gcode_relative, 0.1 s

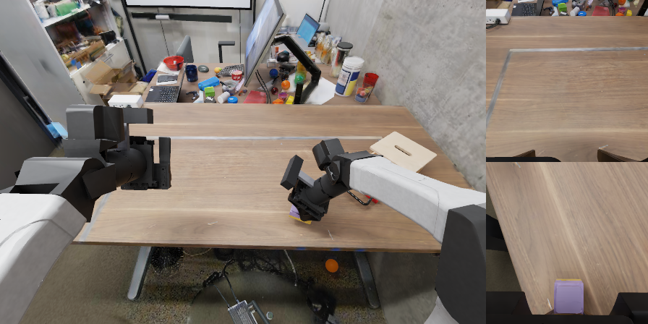R 359 -135 65, 18 43 -89, 92 -39 0, 28. L 340 247 246, 78 0 -63, -1 -100 -1, 74. Camera 17 39 642, 69 1 -73, 1 -100 0

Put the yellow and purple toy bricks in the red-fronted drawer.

T1 G91 G1 X3.6 Y-6.8 Z6.7 A-0.1 B-0.1 C-4.1 S0.0
